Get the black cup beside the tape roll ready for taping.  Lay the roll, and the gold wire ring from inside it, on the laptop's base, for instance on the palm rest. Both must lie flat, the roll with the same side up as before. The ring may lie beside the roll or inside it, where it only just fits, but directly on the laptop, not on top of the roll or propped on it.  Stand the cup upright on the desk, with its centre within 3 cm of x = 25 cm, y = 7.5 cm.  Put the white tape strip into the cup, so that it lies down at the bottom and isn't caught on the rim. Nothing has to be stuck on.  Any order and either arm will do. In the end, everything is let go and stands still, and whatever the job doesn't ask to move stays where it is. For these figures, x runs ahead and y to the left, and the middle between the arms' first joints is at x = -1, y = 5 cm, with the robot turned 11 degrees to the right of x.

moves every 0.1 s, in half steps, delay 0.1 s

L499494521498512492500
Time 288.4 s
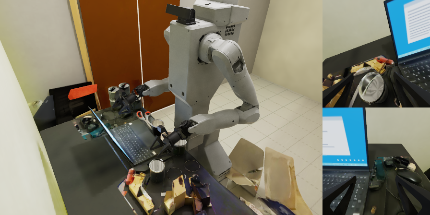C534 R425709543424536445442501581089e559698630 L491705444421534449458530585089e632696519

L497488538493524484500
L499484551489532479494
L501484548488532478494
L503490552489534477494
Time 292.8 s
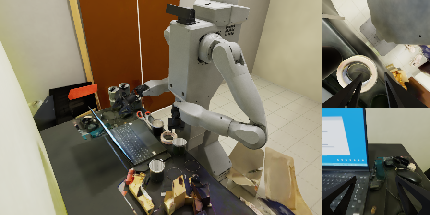C534 R425709543424536445442501581089e559698630 L525733517503598519599499490048e614677447

L497500493
L498500496
hold
hold
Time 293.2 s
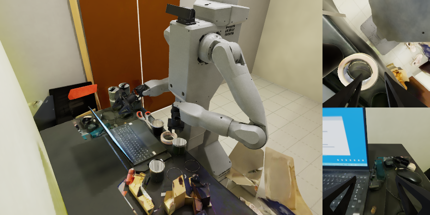C534 R425709543424536445442501581089e559698630 L524733516502598519600500490048e614677446

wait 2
L502518489
L505538480498502499500
L512554481
L511556493
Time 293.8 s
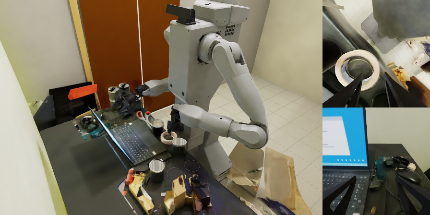C534 R425709543424536445442501581089e559698630 L523739511501599517600501490048e614676446

L510536504
L509516508502502497460
L502502508503502499460
L500498507503500499466
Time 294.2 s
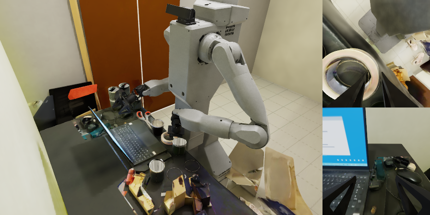C534 R425709543424536445442501581089e559698630 L524743511502599517600500490017e615676446

L503500507501500498484
L505500508501500498484
L502500508502500501484
L504462498
L508428486
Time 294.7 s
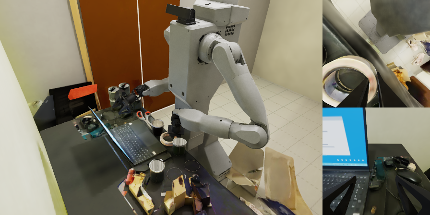C534 R425709543424536445442501581089e559698630 L525742512502598518599499490017e616676446

L505440484
L498478480
L498500492
hold
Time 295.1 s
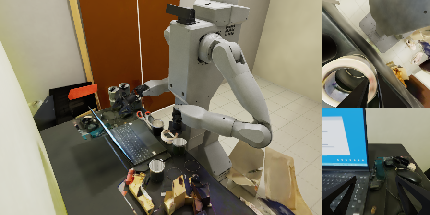C534 R425709543424536445442501581089e559698630 L526735509502598518599499490017e617673444

hold
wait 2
L488482478
L478466460
L458462446
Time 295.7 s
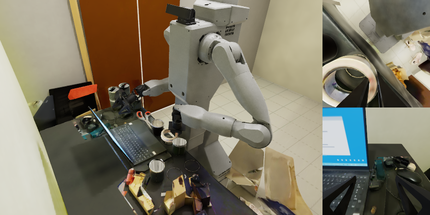C534 R425709543424536445442501581089e559698630 L524732508503598519600499490017e615673442

L446470439
L447478446
L443486451e455492477
L436492456e447496479
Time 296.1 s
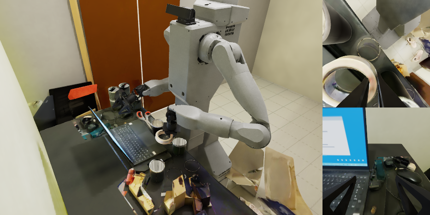C534 R425709543424536445442501581089e559698630 L515727497503598518600499491017e609671439

L433494452
L436506458
L446514469
L457518478
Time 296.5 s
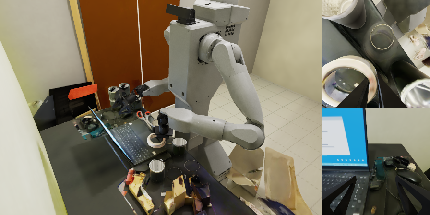C534 R425709543424536445442501581089e559698630 L503729489502599517600500491017e601671436

L467516484e468498492
L475510487e472492488
L480512487
L486514489
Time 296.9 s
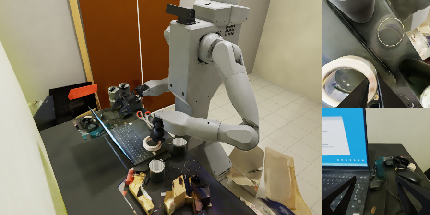C534 R425709543424536445442501581089e559698630 L498731487503598517600499490017e597672436

L492516497
L494516499
L496516500e491496495
L497518498e490494494
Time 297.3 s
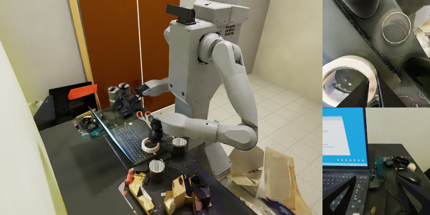C534 R425709543424536445442501581089e559698630 L497734487502598518600500490017e596672436

L496514495
L492506490500500500522
L495502492500500500522
L495502492499500502519
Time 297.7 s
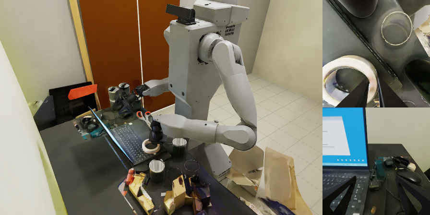C534 R425709543424536445442501581089e559698630 L497736487504598518599498489034e595672436

L494502494
L498502496
L498502496
L498502496
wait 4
L501472498
L500444500
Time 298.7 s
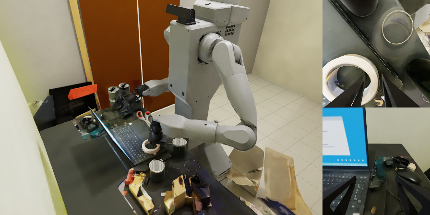C534 R425709543424536445442501581089e559698630 L496736487503598518599499489037e595671435

L525450520496504500500
L548474537492508502500
L565496547491510499500
L577512557493510496496e525490494
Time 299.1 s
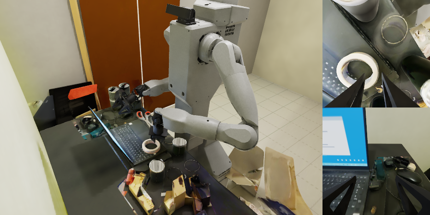C534 R425709543424536445442501581089e559698630 L501728491500599512599502486037e596669434

L572516551492510497500e521492497
L564514544492510497500
L552516537493508500500
L550520538494508501500
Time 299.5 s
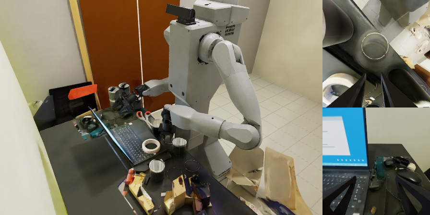C534 R425709543424536445442501581089e559698630 L511732499500600505598501480033e600669434

L551522539497508498500
L546518533498506496500
L531512522
L520510517498502499500
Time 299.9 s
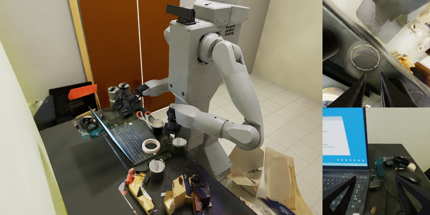C534 R425709543424536445442501581089e559698630 L519736504500600502597500476033e603670436

L518512516e495498497
L518514516499502497500e493496496
L517512511
L503508502498502499500
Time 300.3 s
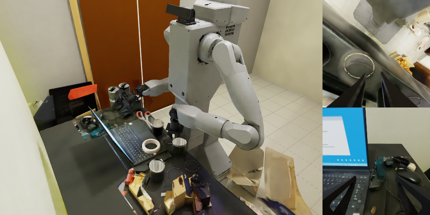C534 R425709543424536445442501581089e559698630 L522740506501600501597499475033e603670436

L506508506
L508508510
L511504509
L509502508
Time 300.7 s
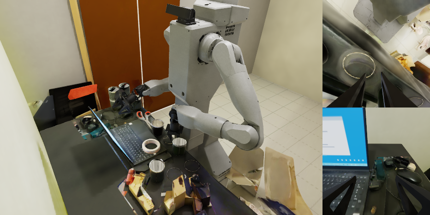C534 R425709543424536445442501581089e559698630 L521741506500600500597500474033e603670436

L507500507
L507500507
L507500507
L507500507
L506498506
L507498504
L505500503
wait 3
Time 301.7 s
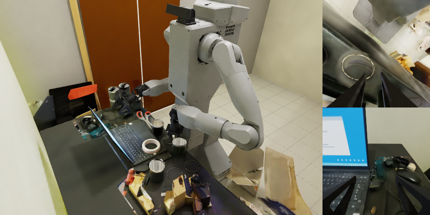C534 R425709543424536445442501581089e559698630 L522741507500600500597500474033e603670436

hold
L500504500498502499500
L501510503
L501510503
L497510501
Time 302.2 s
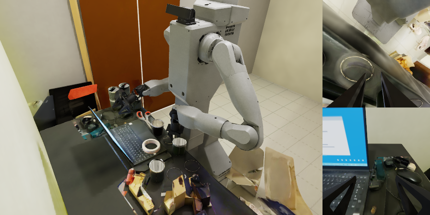C534 R425709543424536445442501581089e559698630 L523742507501600500596499473033e602671436

L497514501498502499500
L500518500
L499518502
L498512499
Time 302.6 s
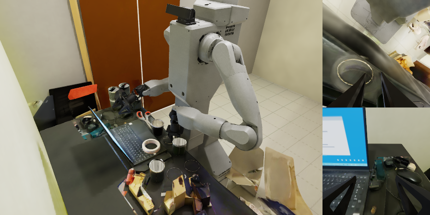C534 R425709543424536445442501581089e559698630 L523744507502600499596498473033e602672437

L500500500
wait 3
L501502498500500500467
L500502500500500500467
L501502498500500500481
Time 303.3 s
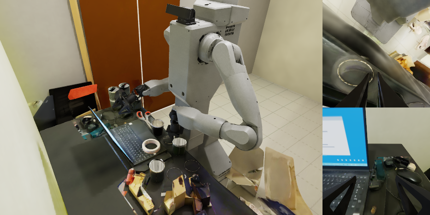C534 R425709543424536445442501581089e559698630 L522744508501600500596499473002e602672437

hold
hold
hold
L500466500
L500430500
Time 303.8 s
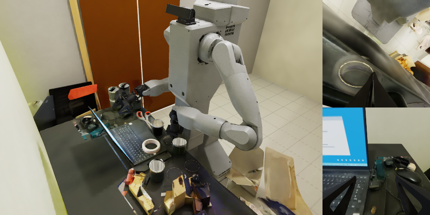C534 R425709543424536445442501581089e559698630 L523743508502600500596498472002e602671437

L496440500
L485472493
L491496492
L498498496
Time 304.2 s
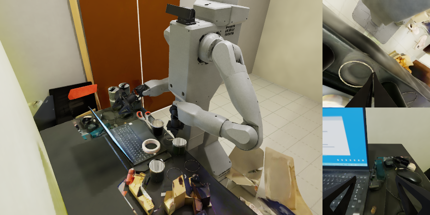C534 R425709543424536445442501581089e559698630 L524736508502600500596498472002e602670435

L497498498
L495498497
L497498498
L497498498
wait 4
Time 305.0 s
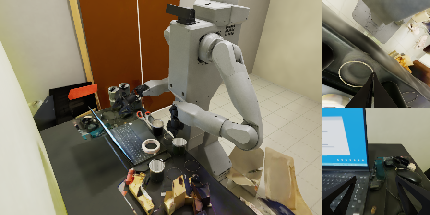C534 R425709543424536445442501581089e559698630 L523736508502600500596498472002e601669435

hold
L493472496
L486444492500504500498
L464418490
L443408486501506503498
L428430491501506503498e419482476
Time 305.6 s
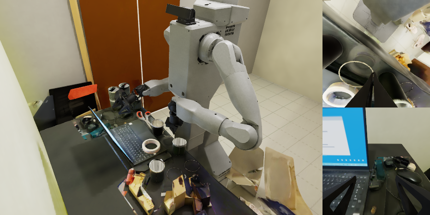C534 R425709543424536445442501581089e559698630 L519723505503600499596497471002e596667432

L423452502501508503498e408486481
L425466503499506502498e408486485
L414480503499506502498
L412494505501506503498
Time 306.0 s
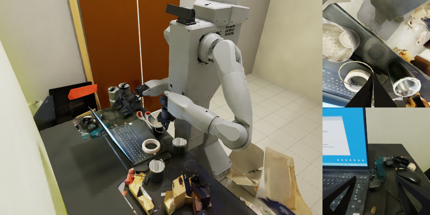C534 R425709543424536445442501581089e559698630 L505716505502600499594498467002e582665430

L422506508
L432520515500506500498e425490503
L434530516500506500498e423486502
L426530509499506502498e424486505
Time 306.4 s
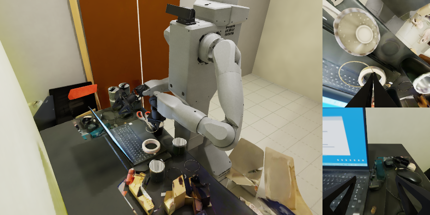C534 R425709543424536445442501581089e559698630 L493721507503600500593497464002e569666432

L428532507
L449536511501504503498
L468538513
L482536514501504498498e470498507
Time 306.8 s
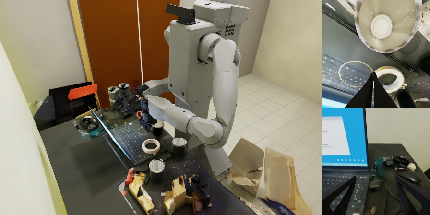C534 R425709543424536445442501581089e559698630 L481726507500600499593500463002e560665433

L485526512e471490501
L489518507
L480510502
L491514504500502500498
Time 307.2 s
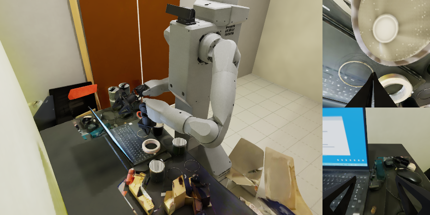C534 R425709543424536445442501581089e559698630 L479731508501600500592499462002e557665434

L497516505
L497516508
L497518508
L499520509
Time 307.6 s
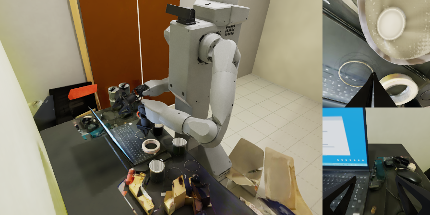C534 R425709543424536445442501581089e559698630 L478734508501600500592499462002e556666435

L502514508501502498520
L503506507501502498520
L503502507500502500516
L503502507
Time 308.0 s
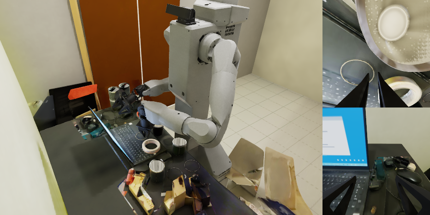C534 R425709543424536445442501581089e559698630 L477735508501600500592499461021e556667435

L503502507
L503502507
L502502504
hold
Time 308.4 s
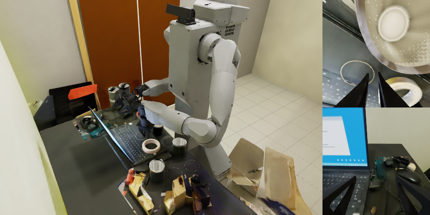C534 R425709543424536445442501581089e559698630 L478735509501600500592499461021e556667436

hold
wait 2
L495476516500508500500
L487452532500516500500
L482434567502530501507
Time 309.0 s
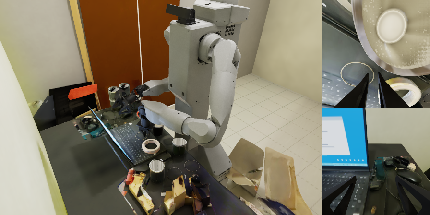C534 R425709543424536445442501581089e559698630 L479733511503600499590497456021e552666437

L475426590502538504507
L484448594502534504509
L500474587502530501505e433492529
L513490578501528498500e444494529
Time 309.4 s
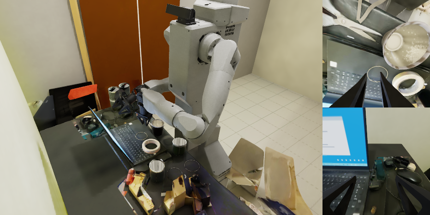C534 R425709543424536445442501581089e559698630 L476723529500600501578501437031e541665441

L521506569498526499505
L514510565499526502505
L517518567501526503500
L515514544502516501500
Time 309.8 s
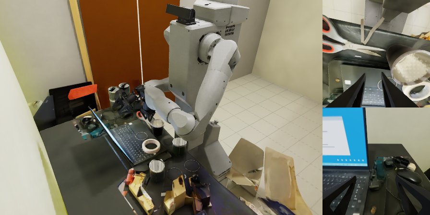C534 R425709543424536445442501581089e559698630 L481726541501600500565499424035e535667447

L511522535502514501505
L513532532500516500505e505530526
L516536531498518499500e509536531
L525532536502516497500
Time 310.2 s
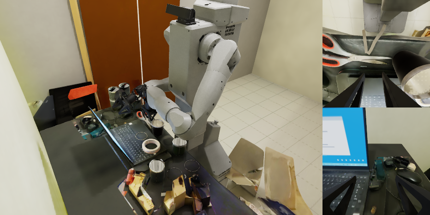C534 R425709543424536445442501581089e559698630 L483731547500600500556500417039e533670451

L516520527501510498500
L505518515500506500500
L497516508499504502500e517526518
L499516506500504500500e523528516
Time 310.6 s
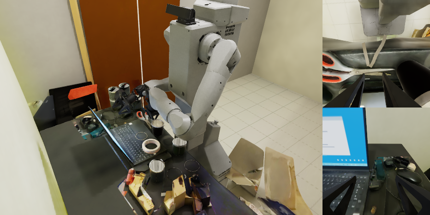C534 R425709543424536445442501581089e559698630 L485735551500600500550500414039e534674455

L511518509501504498500
L512520507
L502514504500504500500
L500514504e518520513
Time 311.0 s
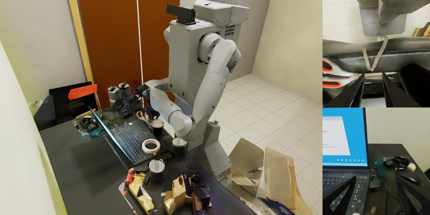C534 R425709543424536445442501581089e559698630 L487738553501600500548500412039e537678457

L498508503e521524515
L505506503
L506504499
hold
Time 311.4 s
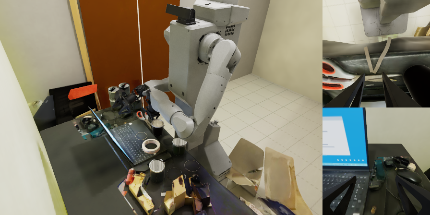C534 R425709543424536445442501581089e559698630 L487739554500600501547501412039e539681459

L498500496
L498500496
L498500496
L499506497
L500512500
L499512502
L499512502e514516511
L501514503500498500500e519520514
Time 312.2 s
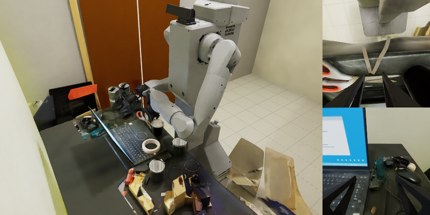C534 R425709543424536445442501581089e559698630 L486741553500600500547500412039e540681459

L506516506
L505516503
L502514501
L502514501
